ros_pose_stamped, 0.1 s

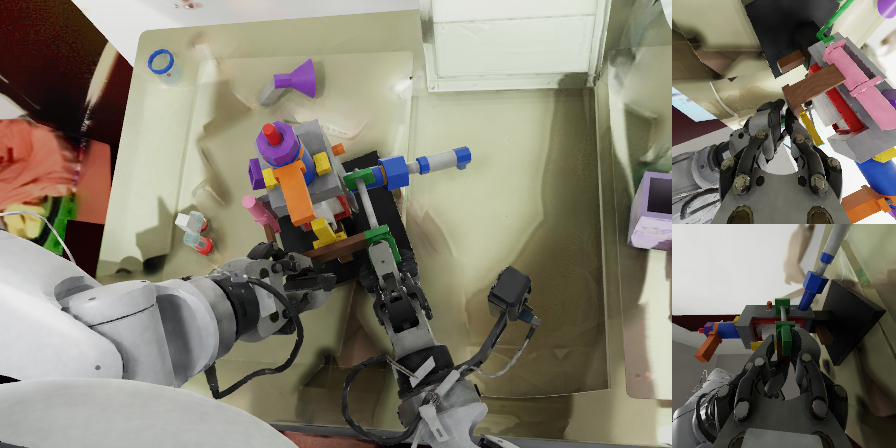R 315 -63 139, 91 41 -2, -1 -2 -100, 22. L 292 6 144, 50 -37 -78, 87 23 44, 0. Camera 105 -205 847, 31 25 -92, 11 -97 -23
right_pose: {position: {x: 0.3149, y: -0.0630, z: 0.1391}, orientation: {x: -0.602, y: 0.384, z: -0.382, w: 0.587}}
right_gripper: {position: 0.0218}
left_pose: {position: {x: 0.2924, y: 0.0064, z: 0.1439}, orientation: {x: 0.621, y: 0.712, z: 0.025, w: 0.328}}
left_gripper: {position: 0.0000}

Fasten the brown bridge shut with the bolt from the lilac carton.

right_pose: {position: {x: 0.3047, y: -0.0708, z: 0.1383}, orientation: {x: -0.598, y: 0.391, z: -0.385, w: 0.584}}
right_gripper: {position: 0.0217}
left_pose: {position: {x: 0.2922, y: 0.0063, z: 0.1439}, orientation: {x: 0.621, y: 0.712, z: 0.025, w: 0.328}}
